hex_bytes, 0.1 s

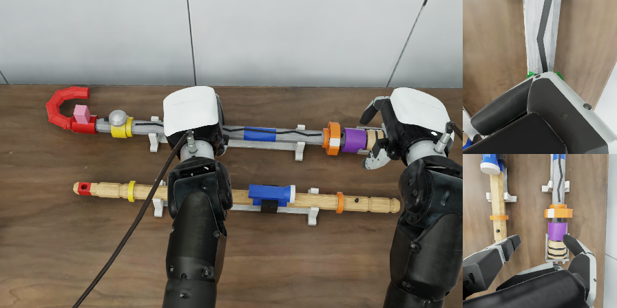R 208 745 405, -28 96 7, 7 -6 100, 61, tips -11 116 183, -8 196 178, -16 123 109, -30 128 112, -51 130 118. L -16 811 460, 34 93 13, 5 -16 99, 21, tips 45 140 167, 43 179 163, 39 129 100, 54 130 101, 76 130 103. Camera 844, 0 89 46, 100 0 0

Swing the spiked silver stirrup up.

75586481A8238338014DB800800800800800800800800800800800800800800800800800800800800800FFF800800800800800800800800800800800800800800800
